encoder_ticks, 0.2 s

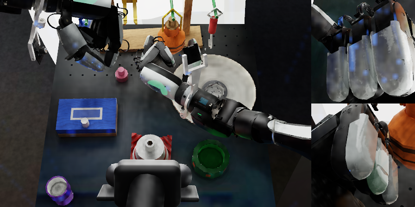R joints -39 -91 89 -18 36 -156, 589 -28 92, 98 -12 -18, -12 -99 0, 76, tips 18 118 78, 22 19 88, 22 75 6, 41 72 -3, 58 70 -12. L joints -9 -72 105 120 -74 -96, 410 92 260, -83 -52 -20, 56 -80 -22, 0, tips 29 -84 73, 29 -62 78, 13 -78 8, 31 -76 -3, 47 -74 -13. Camera 3 0 859, 48 1 -87, 0 -100 -1
1602,1009,3060,1848,2460,272,76,18,118,78,22,19,88,22,75,6,41,72,-3,58,70,-12,1951,1232,3238,3413,1206,954,0,29,-84,73,29,-62,78,13,-78,8,31,-76,-3,47,-74,-13

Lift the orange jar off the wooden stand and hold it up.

1605,1002,3075,1838,2465,281,79,18,117,78,22,20,87,22,75,6,41,72,-3,58,70,-12,1951,1232,3238,3413,1206,954,0,29,-84,73,29,-62,78,13,-78,8,31,-76,-3,47,-74,-14
